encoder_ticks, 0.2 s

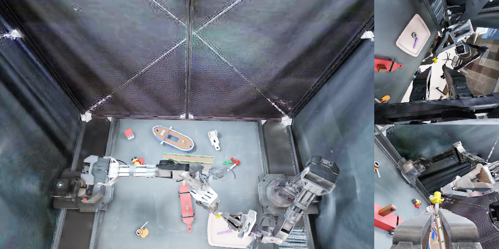R joints 61 -8 55 -98 84 77, -127 -156 233, 31 95 2, 46 -16 87, 5. L joints 1 22 -24 -38 60 -38, -119 -106 270, -53 -52 -67, -43 -51 74, 28. Camera -222 6 1251, 44 0 -90, 2 -100 1
2746,1957,2668,932,3007,2921,5,2058,2299,1770,1611,2731,1612,28

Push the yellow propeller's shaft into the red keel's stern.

2746,1957,2668,932,3007,2921,0,2052,2332,1741,1616,2735,1602,28
